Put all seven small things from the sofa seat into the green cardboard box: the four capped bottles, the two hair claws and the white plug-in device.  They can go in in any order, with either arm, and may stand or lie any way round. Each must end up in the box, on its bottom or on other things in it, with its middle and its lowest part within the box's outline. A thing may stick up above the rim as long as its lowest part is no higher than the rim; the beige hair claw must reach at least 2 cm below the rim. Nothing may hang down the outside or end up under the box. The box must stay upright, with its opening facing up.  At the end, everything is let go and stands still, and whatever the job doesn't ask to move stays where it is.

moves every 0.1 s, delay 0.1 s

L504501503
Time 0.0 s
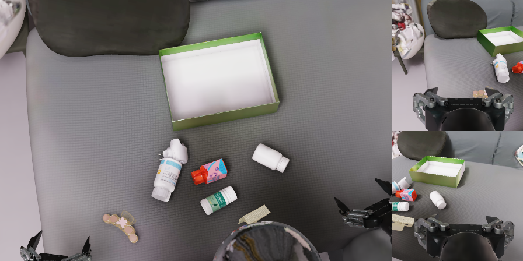C567 R585831354464559572590503543104e601791209 L428831330511559580599499488104e461795190

L509503506
L518505512497501500500e480496499
L525506517495502500500e468497502
L531506518494505501493
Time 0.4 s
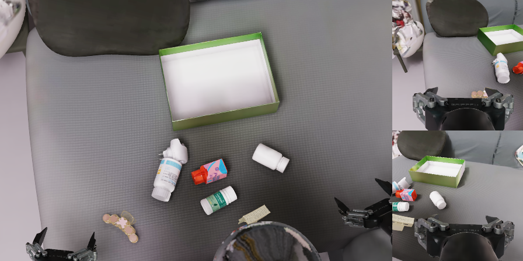C567 R585831354464559572590503543104e601791209 L433833333510563577599499488104e451793191

L531506519494505501493
L532510516492505502491
L533512514492505501495e402460539
L533510514492506501493
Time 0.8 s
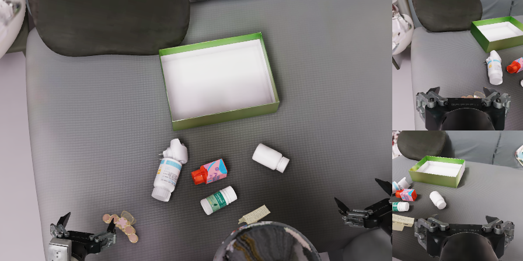C567 R585831354464559572590503543104e601791209 L443836341512568572599499485096e422783198

L530508516493505502495
L529507519494505502493
L529507519494505502495e455491572
L526507519494504503493e464494574
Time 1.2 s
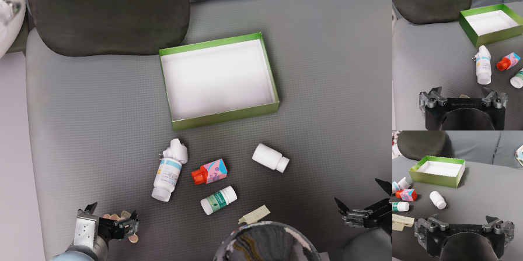C567 R585831354464559572590503543104e601791209 L457840347515577563598498479087e397777225

L525506520494504503495
L526506521494504502494
L526505522494504503500e491502570
L523505520495503503500e495500565
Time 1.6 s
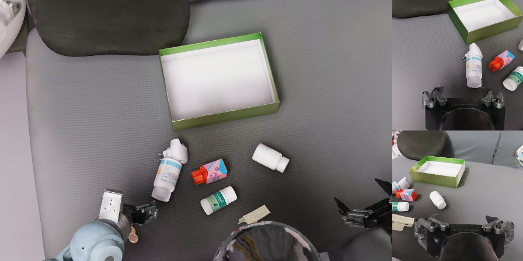C567 R585831354464559572590503543104e601791209 L467844354515583553597499475080e390778251

L519503519496503502500
L515504515497502502500
L508502509
L508502505499501500500e499493520
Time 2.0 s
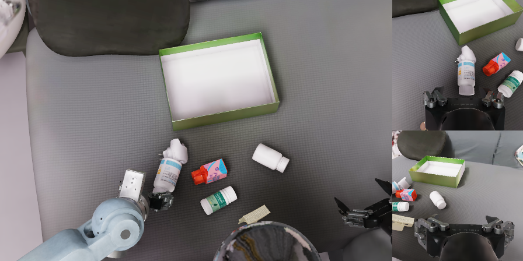C567 R585831354464559572590503543104e601791209 L474845359514586550596500472080e390779269

L507503506498501500500e499491521
L506502508
L506502506499501501500
L505502503e500493516
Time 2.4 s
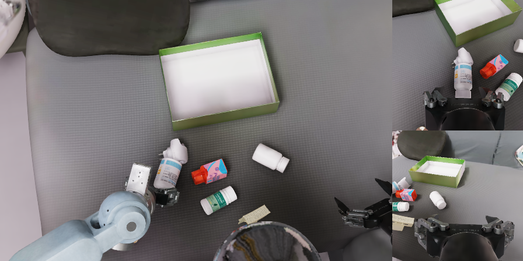C567 R585831354464559572590503543104e601791209 L477846361514587548596500471080e390777276

L504501504e499488517
L503501504499500501500
L504502503
L505502503
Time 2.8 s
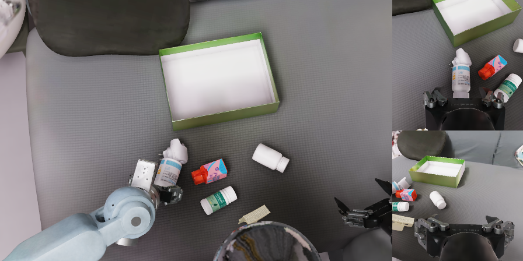C567 R585831354464559572590503543104e601791209 L479846363514587547596500471080e391775280

L502502501e498489510
L500501501e497487509
L497499501
hold
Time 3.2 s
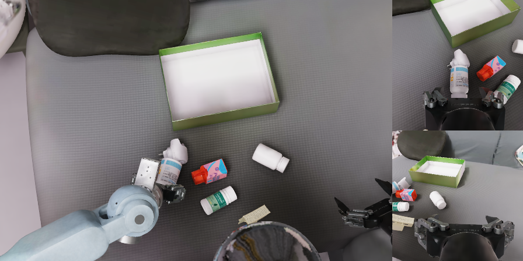C567 R585831354464559572590503543104e601791209 L479846363514587547596500471080e391774283

hold
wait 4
L502510507
L503520514
L503525514
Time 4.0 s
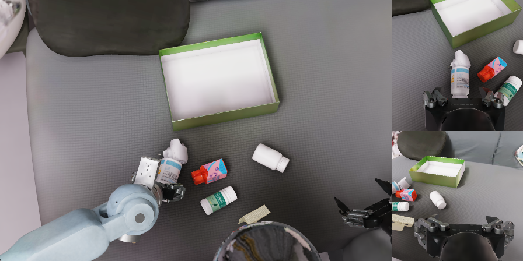C567 R585831354464559572590503543104e601791209 L480850366514587547596500471080e392774285

L501523511e505497517
L501518508e503492518
L499513508
L501511507
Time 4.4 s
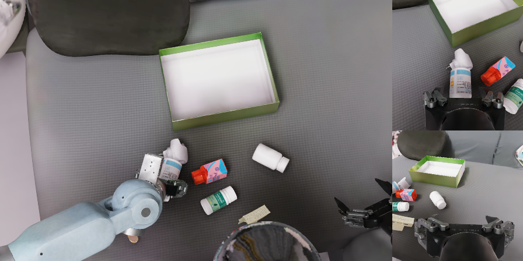C567 R585831354464559572590503543104e601791209 L481857369514587546596500471080e393774290

L502510505
L501508504e502492512
L501507503e501489514
L500505505
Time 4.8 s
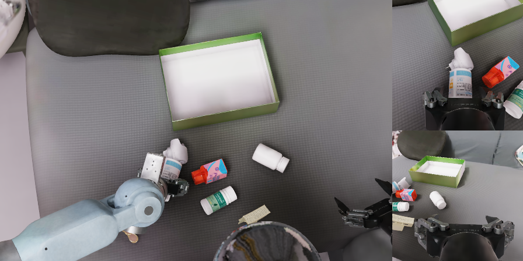C567 R585831354464559572590503543104e601791209 L481860371514587547596500471080e394773292

L501506503
L501504502
L500503502500500500492e501493509
L501504502500500500492e502491510
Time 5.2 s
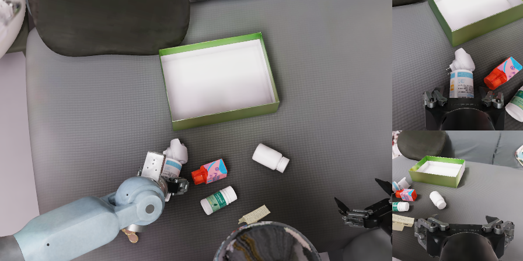C567 R585831354464559572590503543104e601791209 L481861372514587546596500472079e395772294

L500502502500500501484
L501501501500500500484
L501500501500500500484
L500500501500500500484
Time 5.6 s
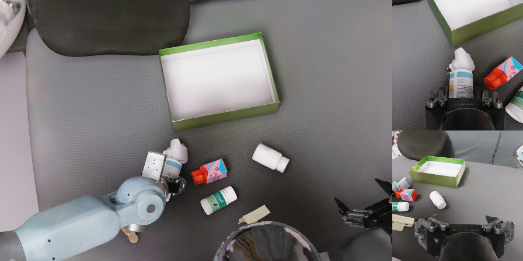C567 R585831354464559572590503543104e601791209 L482862372514588546596500472057e395770297

L500500501500500501484
L500500501500500501484
L500500500500500500484
L500500500500500500492
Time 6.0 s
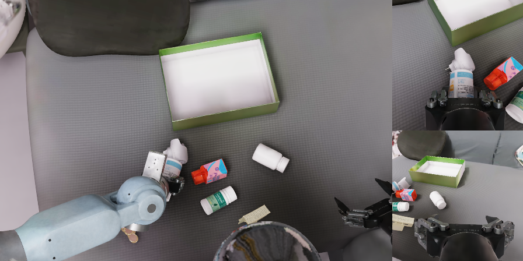C567 R585831354464559572590503543104e601791209 L482862372513588546596500472052e395770297

L500500500500500500492
R494502500500499500500 L500489501500500500492
R487503500500498500500 L501477502
R481503501499493499495e531489508 L503465508
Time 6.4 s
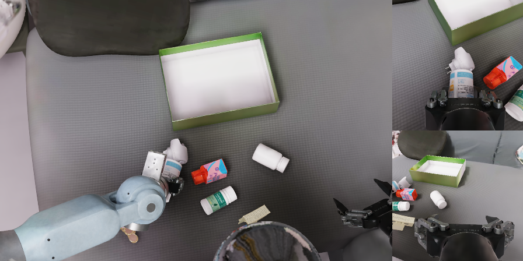C567 R583832354463559572590503544104e604790211 L481859372513588545596500472052e395768297

R478503502498488497495e546486516 L505462510
R481506499497488496500 L505465511
R480507499498487497494 L508469516501498499490e504483517
R478506500498484497495 L513471521501497499490e509483524
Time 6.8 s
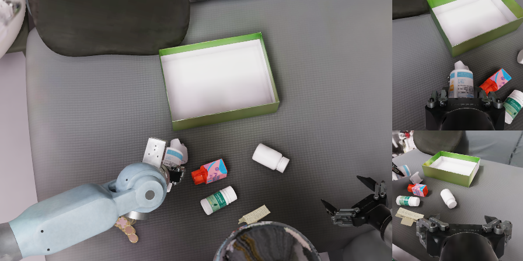C567 R576833354455562564582501557099e615787215 L483847374513588545596499473052e395764299

R486504501498489498500e534491523 L509479519
R486505501498489497494e536488528 L508487519501498500490
R480508499498484495495 L510490522500496499490
R475507500498481495492 L515490527501496499490e516493525
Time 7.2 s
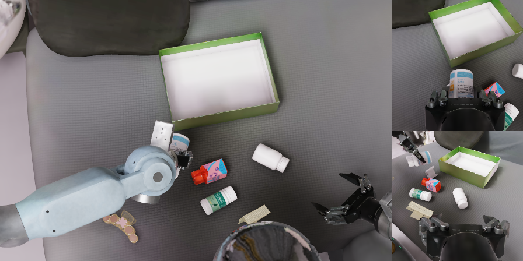C567 R567835354446567551567499574091e631784229 L488840382513588546597498477052e399760308

R476506501499481495494 L514494528501496499490e517492525
R476507501499482495492 L513496528501496499490
R476507502499482495494e533482558 L512497527500496499490
R476506501499481494492e531477562 L513497527500496499490
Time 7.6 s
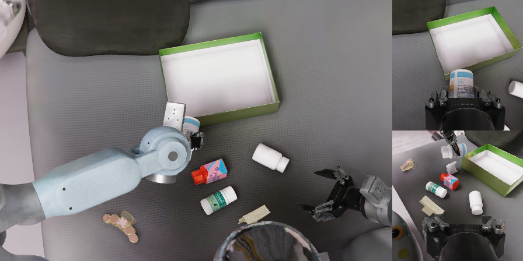C567 R557838354439572533545497589082e644780249 L495839392512588546598496482052e406759317

R478507501500481494494 L514496529501496499490
R476507501501482495492 L514496528501496499490
R476507502501482495494 L514496528501496499490e520496520
R476506502501481495492e503491559 L514495528501496499490e521495519
